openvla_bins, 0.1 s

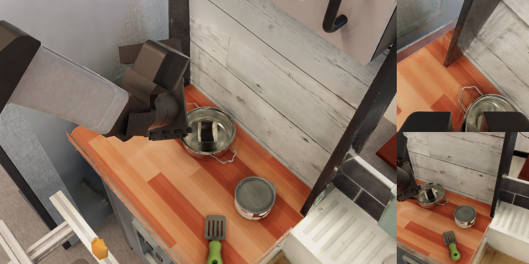R -30 -2 781, 25 -9 96, 96 -9 -26, 6. Camera 676, 0 -55 -83

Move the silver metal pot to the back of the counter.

128 128 128 128 128 128 0
